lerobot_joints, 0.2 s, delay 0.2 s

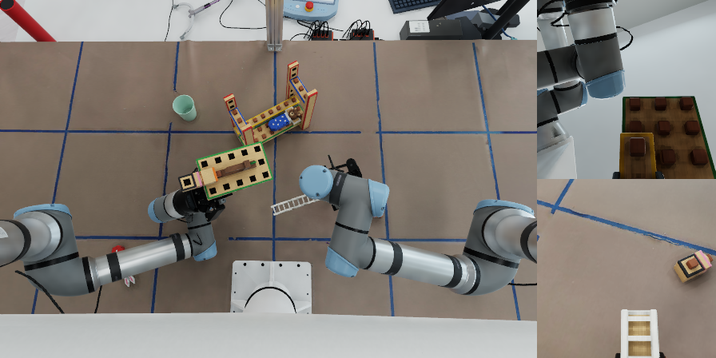R joints 22 -58 117 -123 91 143, 348 -196 128, 12 -32 -94, -94 -33 -1, 32. L joints -20 -123 -73 -251 -87 184, 302 113 362, 9 -75 66, 93 31 22, 32. Camera 143 -10 1103, 24 2 -97, 1 -100 -2
{"right_j1.pos": 22.3, "right_j2.pos": -57.6, "right_j3.pos": 117.4, "right_j4.pos": -122.6, "right_j5.pos": 91.5, "right_j6.pos": 142.7, "right_grip.pos": 36, "left_j1.pos": -19.8, "left_j2.pos": -122.5, "left_j3.pos": -73.5, "left_j4.pos": -250.8, "left_j5.pos": -86.7, "left_j6.pos": 184.2, "left_grip.pos": 36}

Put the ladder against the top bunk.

{"right_j1.pos": 24.5, "right_j2.pos": -60.0, "right_j3.pos": 128.7, "right_j4.pos": -115.6, "right_j5.pos": 90.3, "right_j6.pos": 156.1, "right_grip.pos": 0, "left_j1.pos": -13.1, "left_j2.pos": -125.8, "left_j3.pos": -78.4, "left_j4.pos": -254.0, "left_j5.pos": -63.2, "left_j6.pos": 214.1, "left_grip.pos": 0}
